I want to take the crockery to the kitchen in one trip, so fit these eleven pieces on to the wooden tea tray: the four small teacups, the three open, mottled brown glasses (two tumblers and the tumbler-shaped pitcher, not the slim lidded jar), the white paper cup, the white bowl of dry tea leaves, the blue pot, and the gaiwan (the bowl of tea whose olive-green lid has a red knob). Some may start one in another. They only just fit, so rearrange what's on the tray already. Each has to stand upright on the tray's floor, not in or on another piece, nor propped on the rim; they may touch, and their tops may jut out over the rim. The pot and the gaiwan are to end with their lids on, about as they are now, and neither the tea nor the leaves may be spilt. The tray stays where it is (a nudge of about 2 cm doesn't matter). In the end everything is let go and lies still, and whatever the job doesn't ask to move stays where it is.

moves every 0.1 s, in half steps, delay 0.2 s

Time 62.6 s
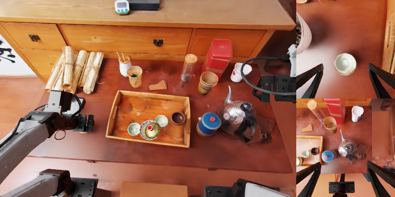C558 R589602321502588547600501494098 L425663322501592538600501495097

L498518499497500498491
L501526498
L500530496
L501532494
L500522496
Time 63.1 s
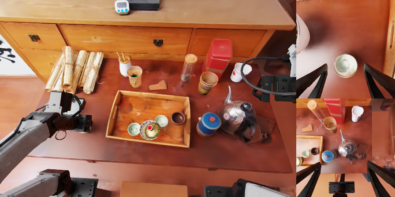C558 R589602321502588547600501494098 L424666323502593538600500495079

L500518496
L501518498
L501520498
L500516496
L501516498
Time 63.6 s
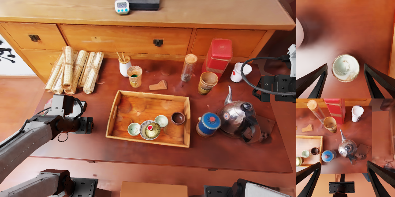C558 R589602321502588547600501494098 L424670322502593538600500495079

L501516503
L500516500500500500500
L501512498
L501506498
hold
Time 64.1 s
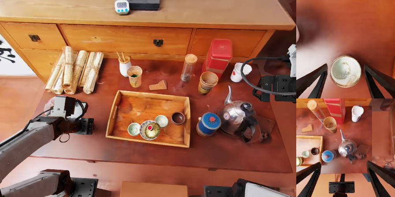C558 R589602321502588547600501494098 L424672323502593538600500495079

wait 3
L501502498500500500495
L501502498500500500495
L501502498500500500494
L500500500500500500494
L500500500500500500494
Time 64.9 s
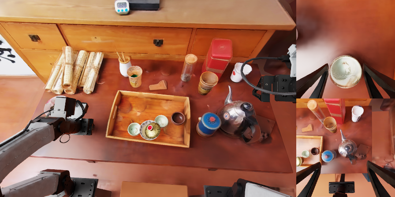C558 R589602321502588547600501494098 L424673322502593538600500495073

L500500500500500500494
L500500500500500500494
L500500500500500500494
L500500500500500500494
L500500500500500500494
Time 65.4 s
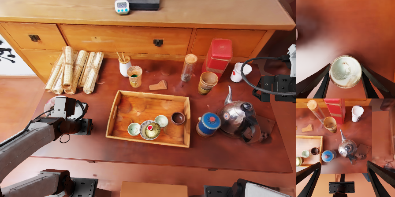C558 R589602321502588547600501494098 L424673322502593538600500495062

L500500500500500500495
L500500500500500500495
L502454515507502500507
L505410531513502498500
L514386539514504499500
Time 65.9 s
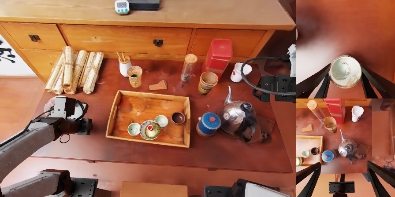C558 R589602321502588547600501494098 L424673322502593536600500495061

L524374550522506499500
L552392546515512498500
L576404544511516497500
L586420548508516498500
L582438543505512499500
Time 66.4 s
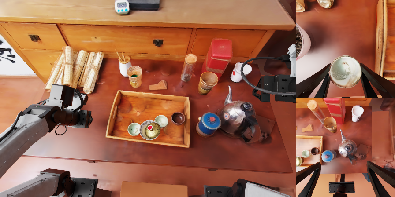C558 R589602321502588547600501494098 L432655327506592539599499486061

L565454535502508501500
L565464535502506501500
L571472541504508500500
L567478536504508500500
L569482537504508500500
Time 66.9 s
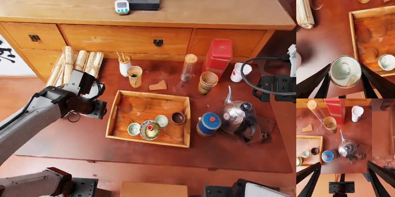C558 R589602321502588547600501494098 L448650332511593535596499474061

L575480543504510500500
L572482544507510500500
L572482546507510500500
L575482546507510500500
L574480547508510498500
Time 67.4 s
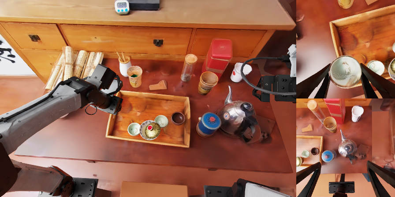C558 R589602321502588547600501494098 L462651338513594532593499464061

L575484546508512498500
L579486548508512498500
L576486544508512498500
L579494543508514498500
L577498542508516498500
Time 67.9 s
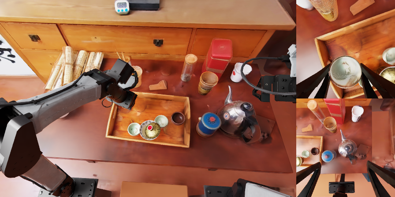C558 R589602321502588547600501494098 L477653345516594531590499456061

L572500539507516497500
L558510531507512497500
L547512526507510497500
L539512521504508498500
L530502516504506498500
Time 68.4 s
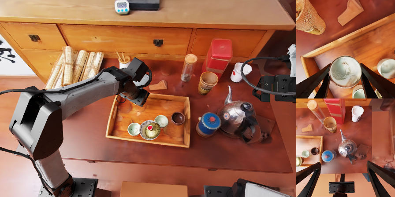C558 R589602321502588547600501494098 L487658350518593531586500449061

L527498517507504497500
L526494518508504495500
L525500517505504496500
L521504515504504498500
L521502515505504496500
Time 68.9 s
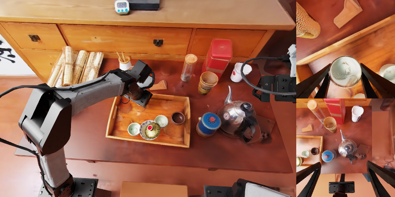C558 R589602321502588547600501494098 L490662352519593531585500448061

L521500515505502496500
L519500511
L516500508
L515496507
L515490507
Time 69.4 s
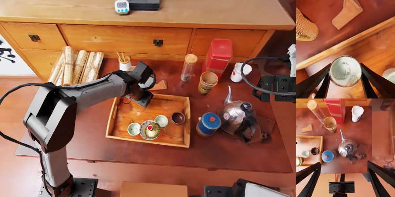C558 R589602321502588547600501494098 L491665353519593531585500447061

L515490507
L515490507
L515490507
L515490507
L515490507
L515490507
L514490508
L510490506
L507492504
L505494503
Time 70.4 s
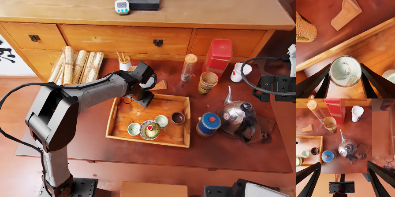C558 R589602321502588547600501494098 L492664354520593532585500447061

L505494503
L505494503
L505494503
L505496503
hold
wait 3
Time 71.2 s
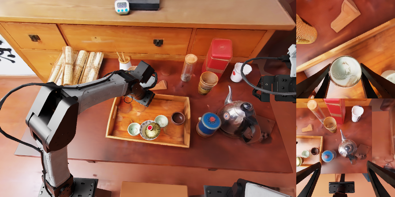C558 R589602321502588547600501494098 L492664354520593532585500447061

L500508500
L501514498
L499520495
L495526490
L491532488495500504500
L488538486494500506500
L486542484494500506500
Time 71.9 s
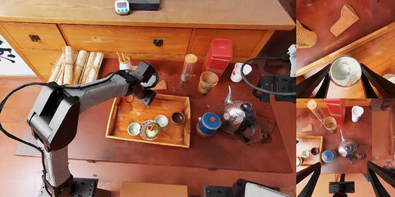C558 R589602321502588547600501494098 L495663356523591535584500446061

L485538482494500506500
L484530481492500505500
L485526482492500505500
L484524483494500506500
L484524483494500506500
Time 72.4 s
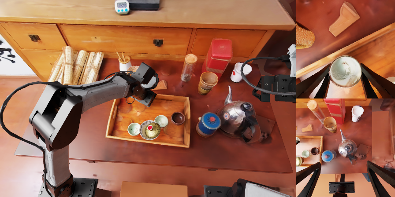C558 R589602321502588547600501494098 L495666356523591535584499446061

L484524483494500506500
L484524483494500506500
L484524483494500506500
L484524483494500506500
L488518488495500504500
L492510493
L495504497
L495504497
L497502498
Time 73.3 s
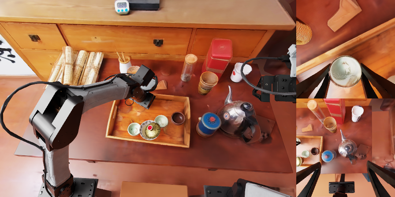C558 R589602321502588547600501494098 L493669354521592532584500446061

L497502498
L497502498
L497502498
L497502498
L497502498
L497502498
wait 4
L499498502500500500514
L499498502500500500509
hold
hold
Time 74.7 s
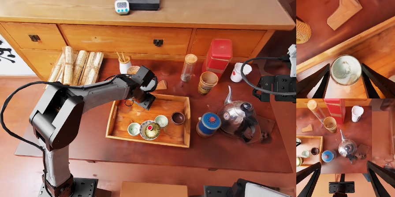C558 R589602321502588547600501494098 L493669354521592532584500446072

hold
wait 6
L507450511505500496500
L515402521509500494500
L510380525512498491500
L502374524515494490500
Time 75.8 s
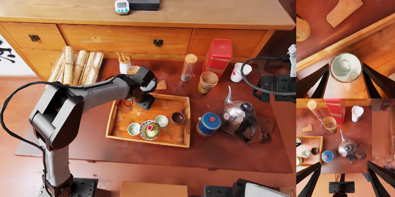C558 R589602321502588547600501494098 L492667353518594529584500446071

L465400507513488494500
L441416509514480497500
L433434506513478498500
L417458498509474505500
L411476493508470507500
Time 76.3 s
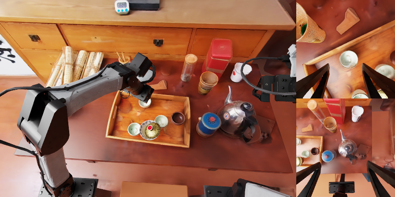C558 R589602321502588547600501494098 L487652355519592534587501450071

L411480493506470509500
L408478493509468508500
L405474494509468508500
L410476494510470506500
L407478495509470508500
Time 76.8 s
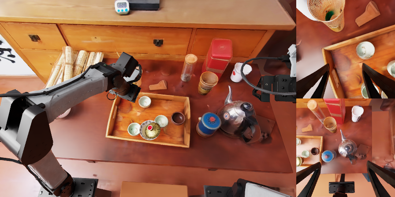C558 R589602321502588547600501494098 L471651352508593537593506464071

L405480491509470508500
L412480491509470508500
L409478492509470508500
L407478491511468509500
L412478491509470508500
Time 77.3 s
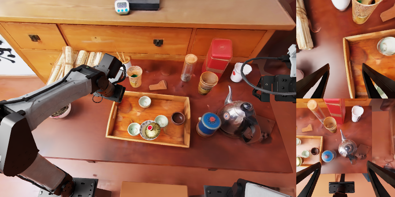C558 R589602321502588547600501494098 L455650351497592539597512479071

L410478490511470509500
L406476492511470509500
L414478492511472509500
L414476492511472509500
L410478490510470511500
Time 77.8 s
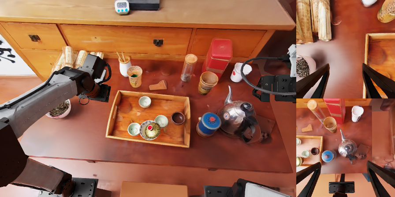C558 R589602321502588547600501494098 L438648349486591540598517496071

L417480490510472511500
L414480487510472511500
L410480487510470511500
L417478490510474511500
L416484489510474511500
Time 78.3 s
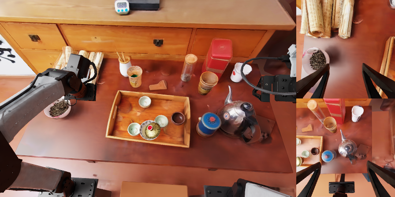C558 R589602321502588547600501494098 L423646348475589539597522512071

L417490487510474511500
L421492487510476511500
L438502490507482511500
L452510494506486509500
L462514493505490508500
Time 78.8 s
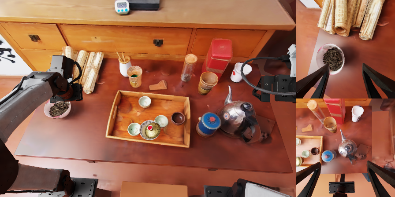C558 R589602321502588547600501494098 L408647347466586537593525527071

L472516497505492508500
L481516500503494507500
L485516502501496505500
L485520502499496506500
L486524501499496506500
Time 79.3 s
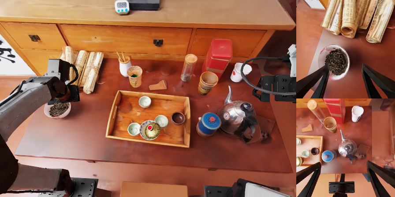C558 R589602321502588547600501494098 L405650348464585539592525531071

L487524499499496506500
L487522499499496506500
L487518499499496506500
L488514497498496503500
L487508494
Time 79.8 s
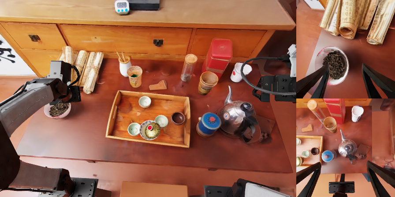C558 R589602321502588547600501494098 L405653349463584539592525531071

L489506495
L489506495
L490506497
L490506497
L490506497
L490506497
L490506497
L491504495
L493502496
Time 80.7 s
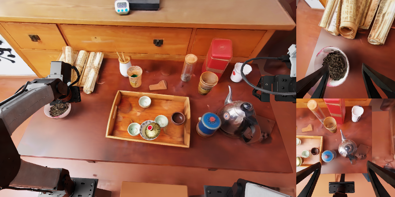C558 R589602321502588547600501494098 L404654349463584539591526531070

L495500497
L497500498
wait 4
L496502500501498503460
L493504500501500503460
L496506500499500502479
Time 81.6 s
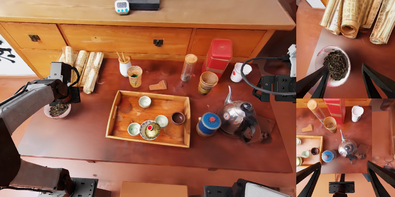C558 R589602321502588547600501494098 L403654348462584538591527532049

L497508498
L499516497
L499524497
L499530497
L499530497
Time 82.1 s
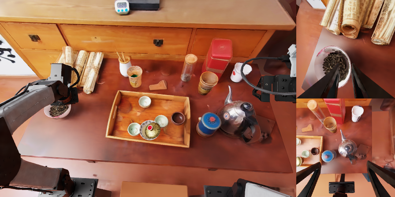C558 R589602321502588547600501494098 L403656348461584539591527532029

L499520497
L499516497
L500514500
L500518500
L499514497
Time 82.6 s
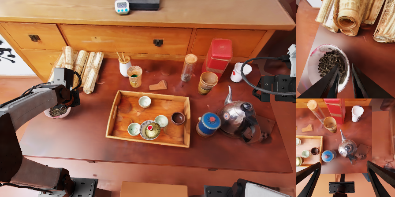C558 R589602321502588547600501494098 L403661348461584538591527532029

L498514499
L499514502
L501514503
L500510500
L500504500
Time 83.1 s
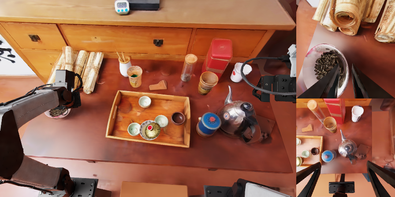C558 R589602321502588547600501494098 L403664348461584538591528532029

hold
hold
L500502500500500500471
L500502500500500500471
L500502500500500500492
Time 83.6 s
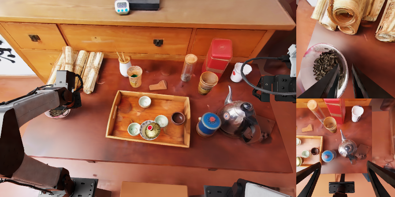C558 R589602321502588547600501494098 L403664348461584538591527532008

L500502500500500500495
L500502500500500500495
L500502500500500500495
L500464516507500500495
L502426532514500499495
L505400531514502499495
L508378537519502500495
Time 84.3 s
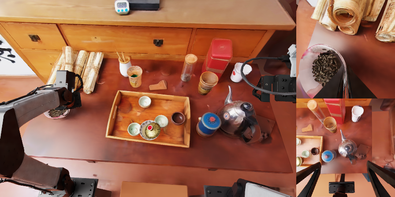C558 R589602321502588547600501494098 L403664347461585536591529532006

L530382532520508498495
L550394526520514498495
L574412521517522499495
L589420519515526498495
L582426519515524498495
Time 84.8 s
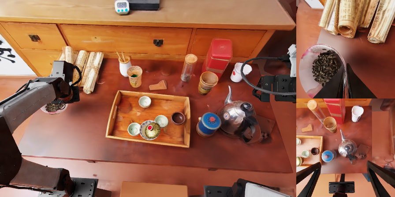C558 R589602321502588547600501494098 L408653349463585538592528526006

L584432516516524496495
L586436513516524496495
L584440509514522497495
L585440510514522497495
L590440510515522495495
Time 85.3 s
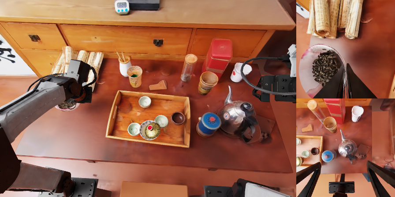C558 R589602321502588547600501494098 L425650348471586543595529508006

L583442510515520495495
L584444509512520496495
L585448507509522496495
L579452508509520496495
L583458510509520496495
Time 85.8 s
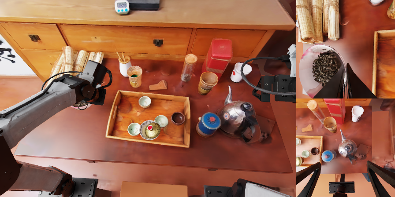C558 R589602321502588547600501494098 L441646347479586547595528491006

L587460511509522496495
L583460510509522496495
L584464509508522495495
L588470509507524497495
L584474509507524497495
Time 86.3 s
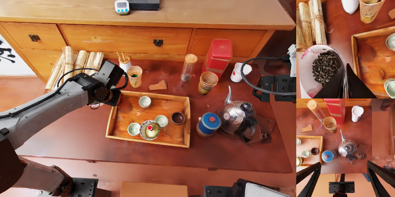C558 R589602321502588547600501494098 L456645346486585551593528478006

L587480506507526497495
L591482508508526495495
L587482511508524495495
L581490509506524494495
L574496510506522494495
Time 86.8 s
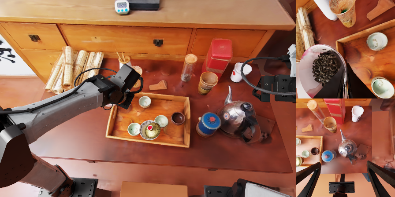C558 R589602321502588547600501494098 L471647346493586551588529463006

L560490509506516494495
L548494510506512494495
L538496514507508492495
L533498515507508492495
L526504507505506496495
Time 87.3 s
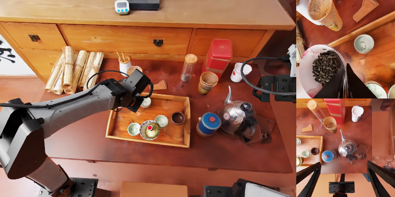C558 R589602321502588547600501494098 L478652347498585552585528456006

L521508504502506497495
L518510501
L518510501
L518508501
L517508503
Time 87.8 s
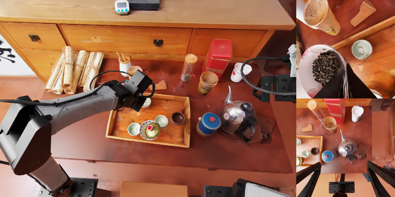C558 R589602321502588547600501494098 L481655349500585553585528456006

L516504500
L514500499
L513494498
L513492498
L513492498
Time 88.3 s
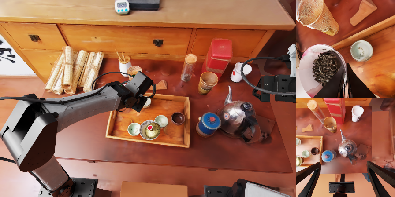C558 R589602321502588547600501494098 L481657350500585553585528456006

L513492498
L513492498
L511492497
L510492499
L506492501
L506492501
L503492502
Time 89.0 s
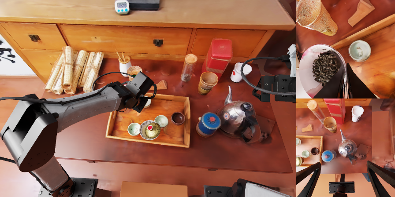C558 R589602321502588547600501494098 L483657349501585553585527454006

L503492502
L503492502
L503492502
L503492502
L503492502
L503494502
L503494502
L503494502
L503494502
L503494502
L503494502
L503494502
L503494502
L503494502
L513494498
L520496494
L516498496
L508500502
L500506507
L498512508
L497514505
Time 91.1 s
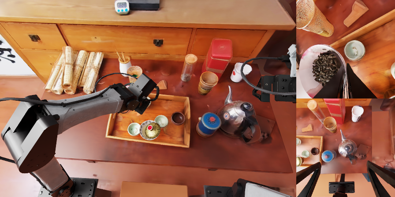C558 R589602321502588547600501494098 L485657347503585553583527452006

L493520503
L490526501499494502495
L489528498498494503495
L486532496497494505495
L488532497498494503495
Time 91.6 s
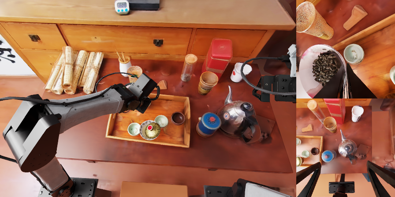C558 R589602321502588547600501494098 L487657349505583555584527453006

L486528496498494503495
L485524493497494505495
L484522495497494505495
L486520496497494505495
L486520496497494505495
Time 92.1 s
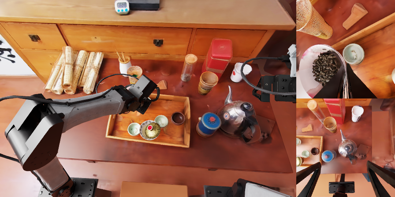C558 R589602321502588547600501494098 L487659349505583555584526453006

L486520496498496503495
L486518496498496503495
L486518496497494505495
L487516494497496505495
L486516496497494505495
L486516496497494505495
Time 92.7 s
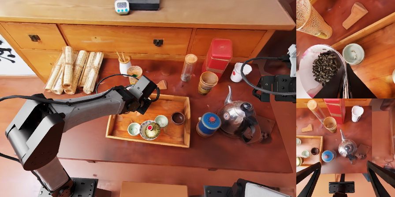C558 R589602321502588547600501494098 L487660349505583555584526453006

L486516496497496505495
L486516496498496503495
L486516496497494505495
L486516496497494505495
L486516496498496503495
L486516496498496503495
L486516496497494505495
L486516496497494505495
L486514496498496503495
L486514496498496503495
L486516496497494505495
L486516496497494505495
L486516496497496505495
L486514496498496503495
L486516496497494505495
L484520495497494505495
L484518495498496503495
L484518495497496505495
L484518495497496505495
L486516496498494503495
L486516496498494503495
L484516495497496505495
L484516495497496505495
L486516496497496505495
L486516496498494503495
L486516496498494503495
L486516496497496505495
L484516495497496505495
L486516496498496503495
L486516496497496505495
L484516495497494505495
L486516496498494503495
L486516496498496503495
L484516495497496505495
L484516495497496505495
L486516496497494505495
L486516496497494505495
L486516496498496503495
L486516496498496503495
L484516495497496505495
L484516495497494505495
L484518495497496505495
L484518495497496505495
L484518495497496505495
L484518495498494503495
L484518495498494503495
L486516496498496503495
L488510500
